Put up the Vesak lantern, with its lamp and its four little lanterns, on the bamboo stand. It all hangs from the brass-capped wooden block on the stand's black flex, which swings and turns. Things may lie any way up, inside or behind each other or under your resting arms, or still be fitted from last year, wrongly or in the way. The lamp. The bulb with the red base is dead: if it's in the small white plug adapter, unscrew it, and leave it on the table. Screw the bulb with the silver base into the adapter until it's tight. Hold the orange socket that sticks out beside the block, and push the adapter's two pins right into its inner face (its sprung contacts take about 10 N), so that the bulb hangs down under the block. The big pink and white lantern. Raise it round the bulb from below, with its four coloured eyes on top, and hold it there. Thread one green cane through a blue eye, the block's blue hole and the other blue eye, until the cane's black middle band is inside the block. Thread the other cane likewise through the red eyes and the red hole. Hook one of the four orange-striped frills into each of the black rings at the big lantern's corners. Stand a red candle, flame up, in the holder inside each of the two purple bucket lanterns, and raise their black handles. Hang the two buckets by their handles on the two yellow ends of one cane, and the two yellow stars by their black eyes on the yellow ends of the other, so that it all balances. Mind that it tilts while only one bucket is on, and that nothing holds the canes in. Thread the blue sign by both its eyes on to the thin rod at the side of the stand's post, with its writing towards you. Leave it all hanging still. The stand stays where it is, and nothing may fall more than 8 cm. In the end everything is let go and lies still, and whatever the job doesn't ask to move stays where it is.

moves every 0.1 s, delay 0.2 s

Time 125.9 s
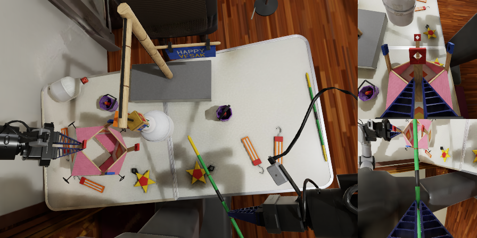C577 R504635208406532490532595502007e571592159 L397654250566575495509487401014e328581196

R495485482502496507493 L512504511504500504490
R497491489501497504493 L508502507503500503490
R497492491501498503493e500492497 L507502506503500502490
R497492490501498503493e500490497 L506502506503500502490
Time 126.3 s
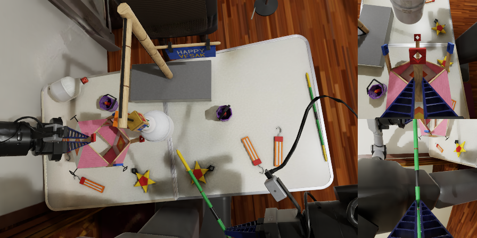C577 R502630202404523486523597505007e569594154 L401657255560580501510493401014e329584199

R498494491500498502493 L506502505502500502490
R498494493501498502493 L505501505502500502490
R498495494 L505501504
R499496494501499502493 L504501503501499501490
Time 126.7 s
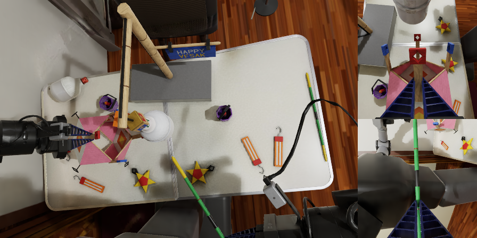C577 R501627198403520484519598507007e569592153 L403658257557582504511497401014e329585201

R499496494e501490501 L504501503502499501490
R499496495500499502493e502488502 L504501503
R498497495 L503501503501500501490
R499498497 L502501502
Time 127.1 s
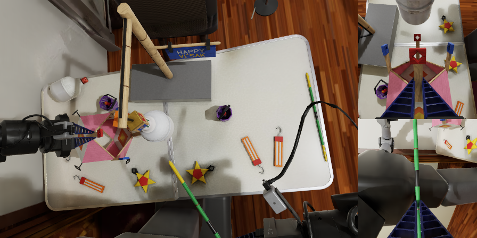C577 R501625196403517484516598508007e569590152 L404658258556582506511499401014e330586202

R499499498
hold
hold
hold
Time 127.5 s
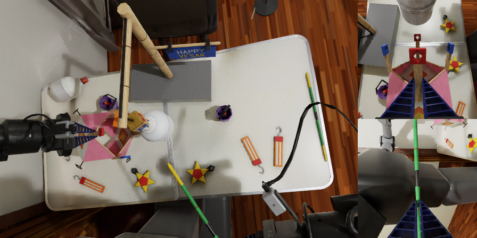C577 R501625196403517483516599507007e569589152 L405659259555583507512500401014e331588204

L513499501
L526499503500500499490
L536498504
L537498505501501498490
L525498503
L524499502
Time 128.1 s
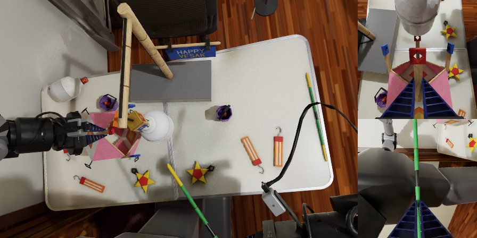C577 R500625196403517483516598507007e569589152 L417658261557582507512500401014e333593209

L530499504500500499490
L525498502
L519500503501500494490
L522501504502500489490
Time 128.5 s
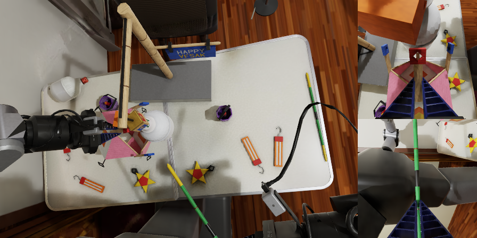C577 R500625196403517483516598508007e569589152 L428658262559580507511500401014e337600214

L517502502502500484490
L509501502502499482490
L503504503501498482490
L503505503502499481490
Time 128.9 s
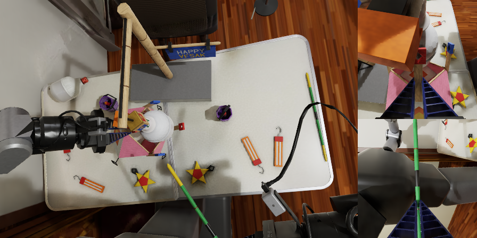C577 R500625196403517483516598508007e569589152 L434658262574567508510501401014e337606211

L501508502502498481490
L500510502501498481490e506530477
L498512502501498481490e511533479
L495515503502498482490
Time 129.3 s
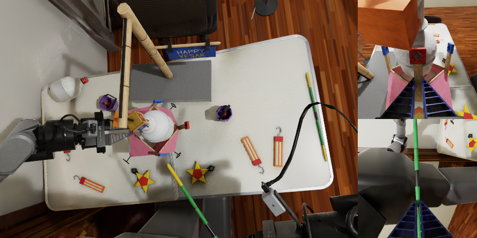C577 R500625196403517483516598508007e569589152 L436660262590544509510501400014e338617202

L496518503501498482490
L497519503501498481490
L498519503501498482490
L499519503501497482490
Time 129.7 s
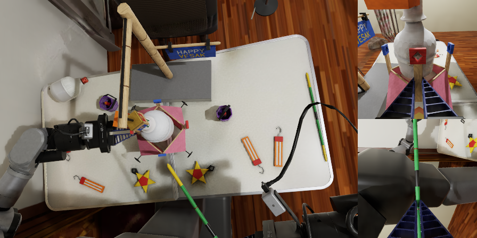C577 R500625196403517483516598508007e569589152 L436667262598514510510501401014e347632195

L498505499501491489490
L497491495499486495490
L498480490500485498490
L500479490500485499490
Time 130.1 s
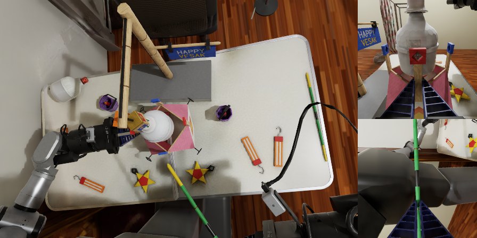C577 R500625196403517483516598508007e569589152 L436669261598501521521499402014e353639187

L501478489500485499490
L503478489500485499490
L503479489500484499490
L503478489500484498490
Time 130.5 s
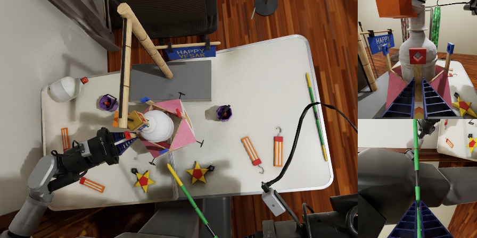C577 R500625196403517483516598508007e569589152 L437660257591500542542499409014e351637169

L502476491500488498490e499487471
L502475494500492499490e493485483
L502476495500496500490
L501475497
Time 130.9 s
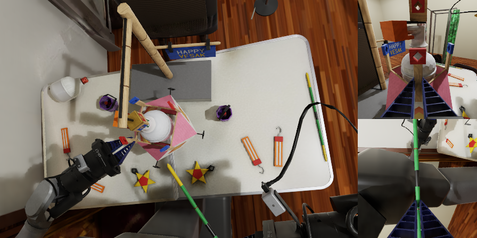C577 R500625196403517483516598508007e569589152 L437651255582498558558498418014e350633157

L500479499
L499482500
L499484500
L500483500
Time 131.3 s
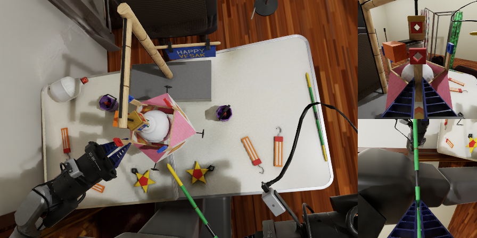C577 R500625196403517483516598508007e569589152 L438642254581498559559497419014e345627158

L500483500e486487509
L500482500
L500490500
L500496500
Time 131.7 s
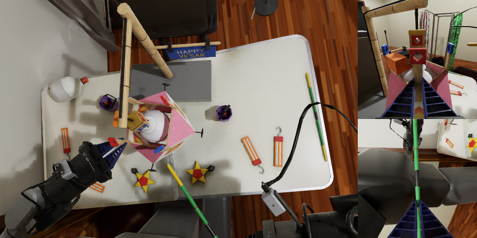C577 R500625196403517483516598508007e569589152 L438636254581498559559497419014e342624160

hold
hold
R498502503501499501493 L498500502501500501490
R496504506 L496500503502501502490
R496504507501500501493 L496501503502501502490
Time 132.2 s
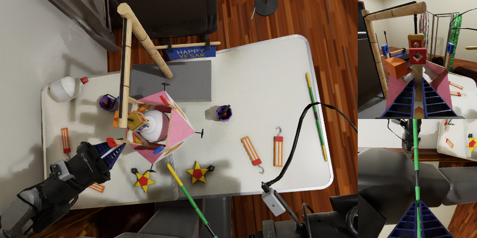C577 R500625196403516483515599508007e569589153 L438635254581498559559498419014e340623161

R498503504 L497501502
R498503503e503495507
R498503504501500500493e503494509
R497503504
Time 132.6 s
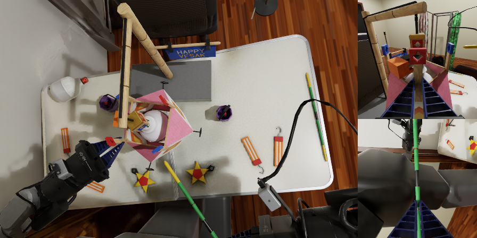C577 R499626198403516483514598510007e570590155 L437635255581498558558500419014e340623161

R497503504501500501493
R498502504
R499501503
hold
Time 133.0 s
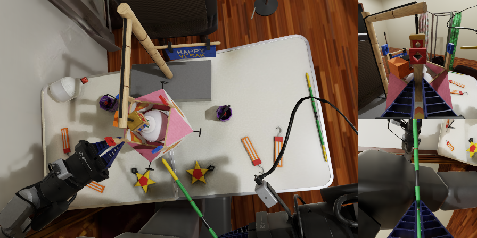C577 R497627199403515483514598511007e571589157 L437635255581498558558501419014e340623161

hold
hold
R499500502
R498499503
R498499503
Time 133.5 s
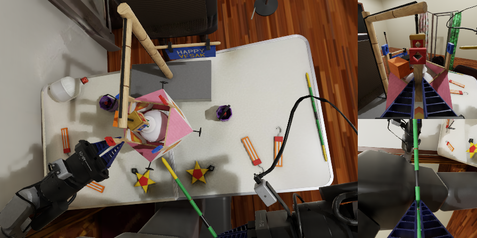C577 R497627200403515483514598511007e571589158 L437635255581498558558501419014e340623161

R498499503
R497499503
R497500503
R497500503
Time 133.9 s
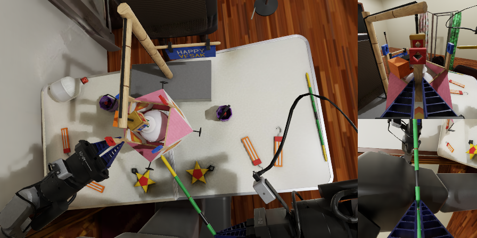C577 R496627201403516483514598511007e572589159 L437635255581498558558501419014e340623161

R497499503
R497499504
R496500504
R496500504
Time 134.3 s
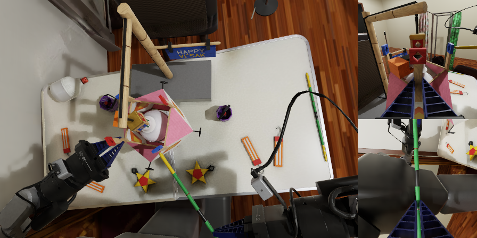C577 R495627203403516483514598511007e572589161 L437635255581498558558501419014e340623161

R496499504
R496499504
R496499503
R496500503
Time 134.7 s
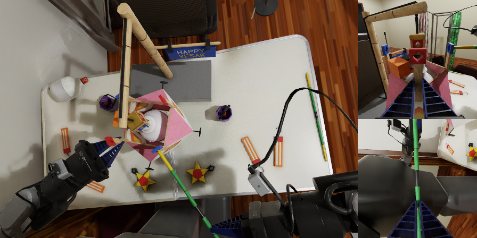C577 R494627205403516483514598511007e573590163 L437635255581498558558501419014e340623161

R496500504
R496499505
R496499505
R497500504
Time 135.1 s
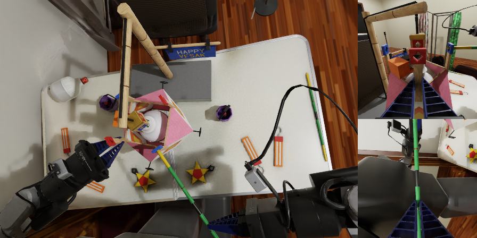C577 R493627206403515483514598511008e573590165 L437635255581498558558500419014e340623161

R497500504
R498499502
hold
hold
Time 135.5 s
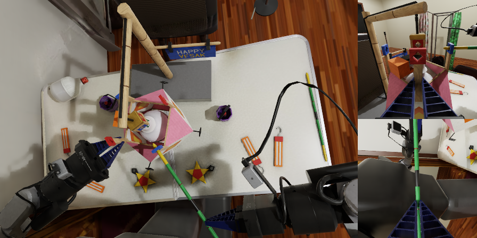C577 R491627208403515483514598511007e574590167 L437635255581498558558500419014e340623161

hold
R495500507500500500508
R491500513
R489500516
R489500517
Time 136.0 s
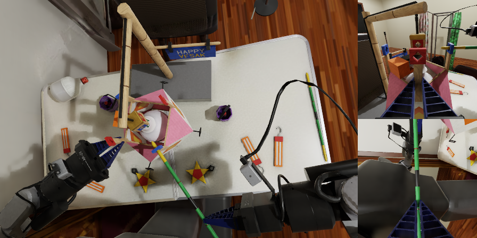C577 R490627210403515483514598511007e574590169 L437635255581498558558500419014e340623161

R490500514
R492500512
R493500510
R494501510e499512509
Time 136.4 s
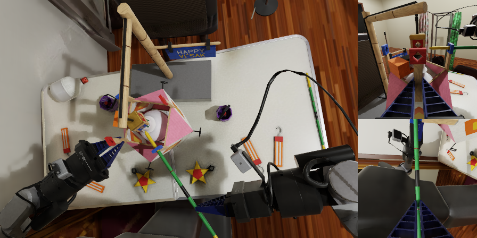C577 R486627216403515483514598511007e574593175 L437635255581498558558500419014e340623161

R493501512e498514510
R491500514
R490500514
R491501512
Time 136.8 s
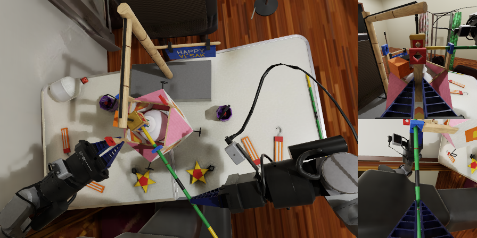C577 R482627221403515483514598511007e574596180 L437635255581498558558500419014e340623161

R493501511
R496501507
R497500506
R497501506
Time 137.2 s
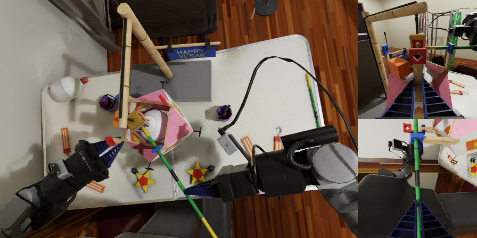C577 R480627225403515483513598511008e573599184 L437635255581498558558500419014e340623161

R496501506
R496501506
R497500505
R497500505
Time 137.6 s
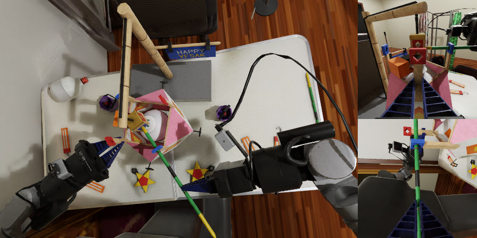C577 R478627227403515483513598511008e573601186 L437635255581498558558500419014e340623161

R498501504
R499501503
hold
hold
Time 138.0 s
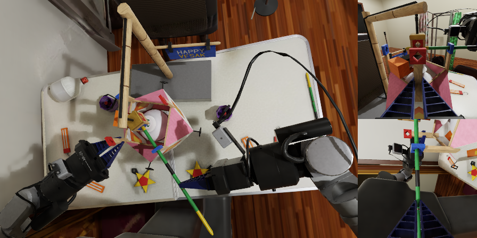C577 R477627228403515483513598511008e573602187 L437635255581498558558500419014e340622161

hold
R500501501499500500514
R500501500499500500513
R500500500500499500508
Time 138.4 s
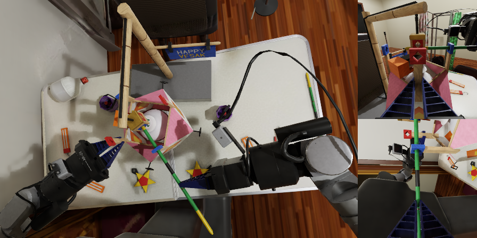C577 R477627228403515483513599511012e573602187 L437635255581498558558500419014e340622161

hold
hold
hold
R507501491500500499520
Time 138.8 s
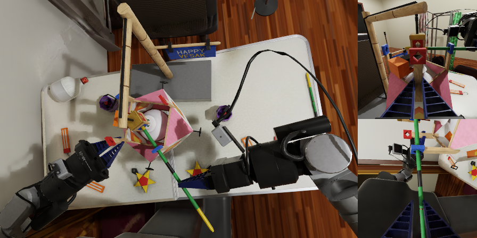C577 R477627228403515482513599511020e573602187 L437635255581498558558500419014e340622161

R513501482500500499520
R518500473500500500512
R520499470
R514500480
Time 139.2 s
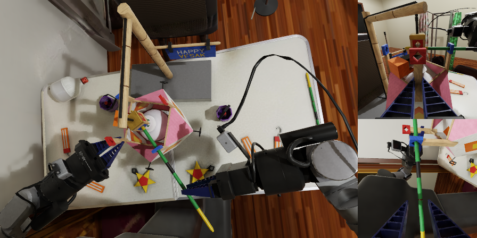C577 R482627222403516483514598511039e574598182 L437635255581498558558500419014e340622161

R513500481499500500495
R517499475500500500495
R517499474500500500495e498495471
R515499479500500500495e496501474
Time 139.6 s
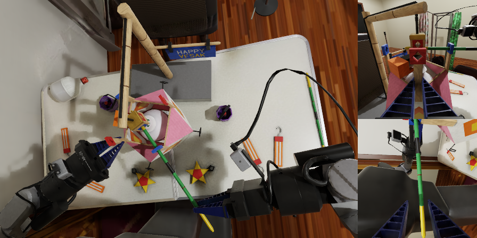C577 R489627212403516483514598511035e574592172 L437635255581498558558500419014e340622161

R508499489500500500495
R502499496500500500495
R499499499500500500495
R499500499500500500495
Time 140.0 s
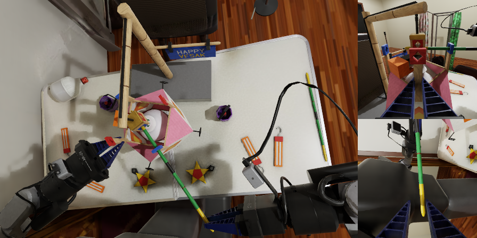C577 R492627208403516483514598510028e573591166 L437635255581498558558500419014e340622161

R500500499500500500495
R500500499500499500495
R500500499500499500495
R500500500500500500495
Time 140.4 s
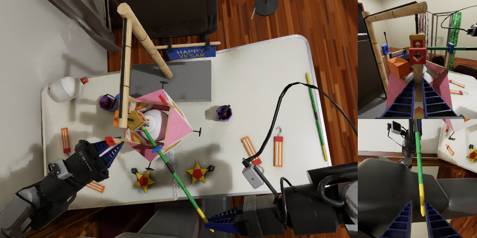C577 R492627207403516483514598510022e573591166 L437635255581498558558500419014e340622161

R500500500500500500495
R500500500501500500495
R500499500501500500495
R500499500500500500495
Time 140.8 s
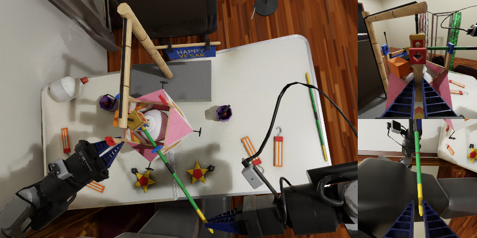C577 R492627207403516482514598510016e573591166 L437635255581498558558500419014e340622161

R499500500500500500495
R499500500500500500495
R500499500500500500495
R500499499500500500495
